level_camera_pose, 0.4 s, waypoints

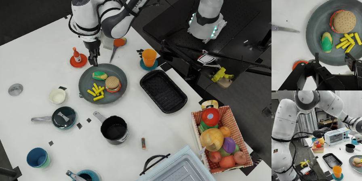R -183 858 669, 1 100 1, -7 1 -100, 60. Camera 1023, 0 86 50, 100 0 0
R454714417501600501493501400060

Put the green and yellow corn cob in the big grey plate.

done
